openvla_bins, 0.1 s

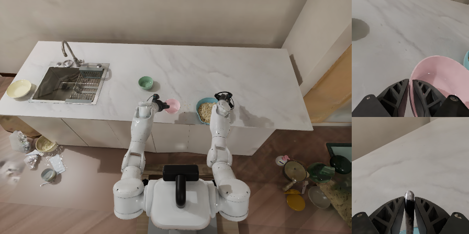R 354 -151 1409, 32 -45 83, 82 57 0, 11. L -77 -89 1375, 40 -21 89, 92 10 -38, 5. Camera 1239, -1 -52 -86

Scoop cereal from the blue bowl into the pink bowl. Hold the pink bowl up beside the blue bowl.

126 126 125 132 133 124 0 137 128 128 128 134 139 0
